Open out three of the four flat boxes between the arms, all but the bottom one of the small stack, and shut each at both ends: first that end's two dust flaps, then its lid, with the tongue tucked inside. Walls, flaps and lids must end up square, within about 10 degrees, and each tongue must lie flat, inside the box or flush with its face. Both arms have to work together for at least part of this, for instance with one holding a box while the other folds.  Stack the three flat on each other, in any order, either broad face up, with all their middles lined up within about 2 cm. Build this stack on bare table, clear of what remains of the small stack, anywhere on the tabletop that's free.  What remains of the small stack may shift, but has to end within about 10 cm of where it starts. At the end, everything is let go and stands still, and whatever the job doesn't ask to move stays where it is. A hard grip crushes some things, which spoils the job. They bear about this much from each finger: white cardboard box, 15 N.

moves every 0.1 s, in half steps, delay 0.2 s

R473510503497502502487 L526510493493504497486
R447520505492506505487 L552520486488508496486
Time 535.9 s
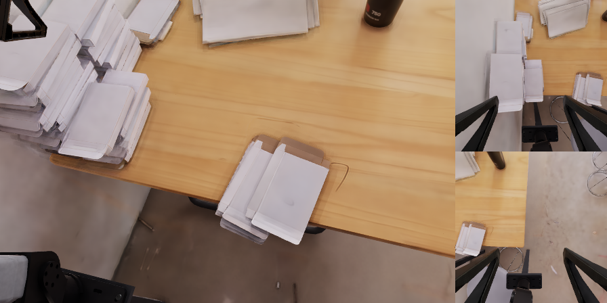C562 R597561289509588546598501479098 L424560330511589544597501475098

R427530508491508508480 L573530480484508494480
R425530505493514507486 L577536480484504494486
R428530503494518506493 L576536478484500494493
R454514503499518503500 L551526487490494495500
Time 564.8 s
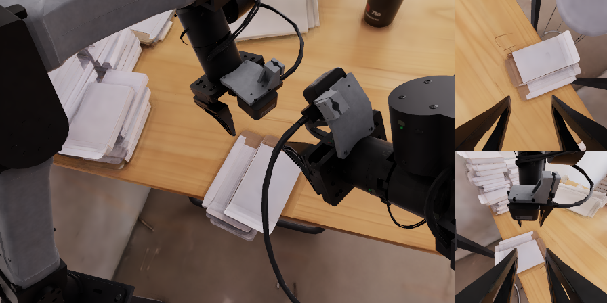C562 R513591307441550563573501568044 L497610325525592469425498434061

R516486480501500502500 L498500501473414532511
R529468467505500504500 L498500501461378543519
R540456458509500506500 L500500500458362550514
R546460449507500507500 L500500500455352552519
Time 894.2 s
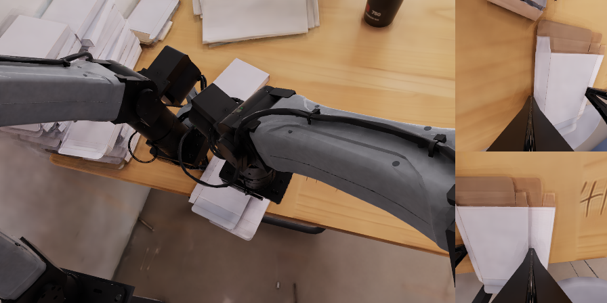C562 R501634304500599514590507456000 L474635315532595494585468458000

R477486508504500510500 L508500490495500496500
R478486509504500510500 L508500490495502496500
R477486508504500510500 L508500490495502496500
R477486508504500510500 L508500490495500496500
R477486508504500510500 L508500490495500496500
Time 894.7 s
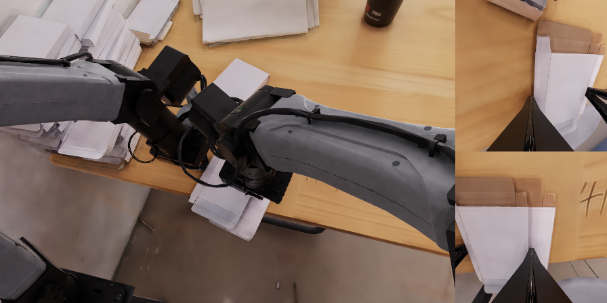C562 R501633304500599514590507456000 L474635315532595494585468458000

R477486508504500510500 L508500490494500494500
R477488508504500510500 L508500490495502496500
R478488509504500510500 L508500490495502496500
R477488508504500510500 L508500490494500494500
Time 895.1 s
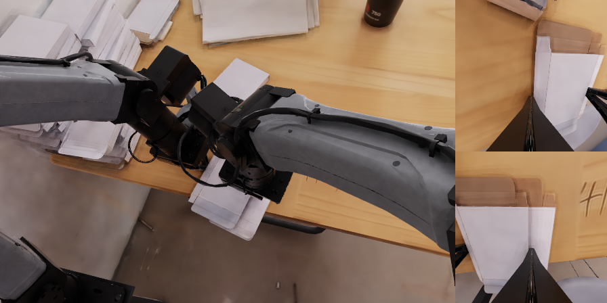C562 R501633304500599514590507456000 L474635315532595494585468458000

R477492508504500510500 L508500490494500494500
R477496508504498510500 L508500490495500496500
R477496508504498510500 L508500490495500496500
R477496508504500510500 L508500490494500494500
R475494509504500510500 L508500490495502496500
R475490509504500510500 L508500490495502496500
R473486510504500510500 L508500490494500494500
R473484510504498510500 L508500490494500494500
R473486510504500510500 L508500490494500494500
R477492508503500508500 L510500489494502494500
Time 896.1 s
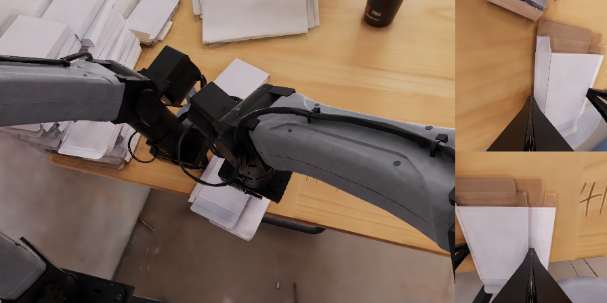C562 R500633305499599515590507456000 L474635315532595494585468458000

R488502500 L510500489494502494500
R499508498 L508500490495502496500
R499506498 L508500490495500496500
R499506498 L508500490495500496500
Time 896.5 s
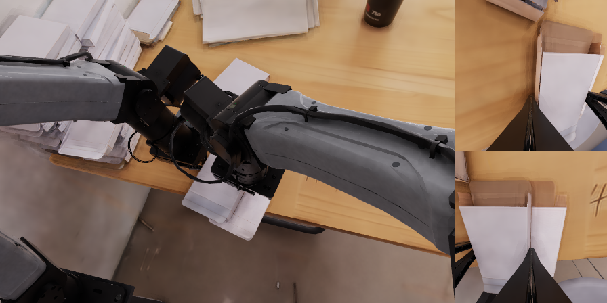C562 R497631306496598517589511457000 L474635315532595494585468458000

R499506498 L508500490495502496500
R499504498 L508500490495502496500
R499504498 L506500491495502496500
R499504498 L506500491495502496500
R498504497 L506500491495502496500
R498504497 L506500491495502496500
R499504498 L506500491
R499504498 L506500491
R499504498 L506500491
R499504498 L506500491
R499504498 L506500491
R507502493 L499496498
R514498489 L490494504
R522486486 L490476506
R529472482 L486460509
R538450481 L494438516
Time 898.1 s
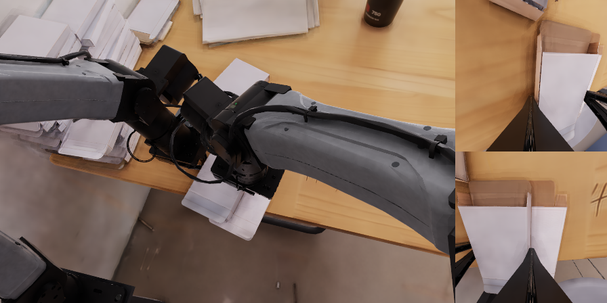C562 R497632306496598517589511456000 L473635315534594491584466459000

R546428483 L502420529512498497500
R558422482518488498500 L508416535517498497500
R565432483531476497500 L507420538521498499500
R580436477538468493500 L509436530521498510500
